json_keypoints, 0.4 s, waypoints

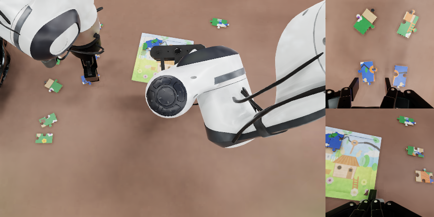R 361 -86 19, 44 -15 -88, -1 -99 16, 0. L 391 160 30, -5 2 -100, 98 21 -5, 50. Camera -4 -24 866, 33 0 -94, 3 -100 1
{"right": {"points": [308.0, -68.5, 125.3, 361.2, -76.6, 17.5, 361.0, -96.3, 20.8]}, "left": {"points": [397.5, 156.8, 150.0, 425.2, 166.9, 28.5, 356.6, 152.2, 32.0]}}

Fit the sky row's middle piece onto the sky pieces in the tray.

{"right": {"points": [307.9, -68.4, 125.4, 361.2, -76.3, 17.7, 361.0, -96.1, 20.9]}, "left": {"points": [382.7, 175.6, 147.9, 409.5, 186.0, 26.2, 343.4, 162.1, 30.0]}}
